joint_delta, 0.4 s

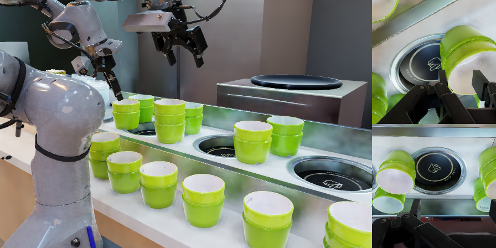R joints -4 -62 -6 -160 -2 127 -8, 351 -404 276, 48 0 -88, 1 100 0, 89. L joints -4 -7 -39 -134 19 146 -29, 438 -11 139, 39 -2 -92, 46 87 17, 41. Camera -308 -920 345, 76 60 -27, 62 -79 0

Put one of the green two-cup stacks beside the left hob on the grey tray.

L501542486543543470463499
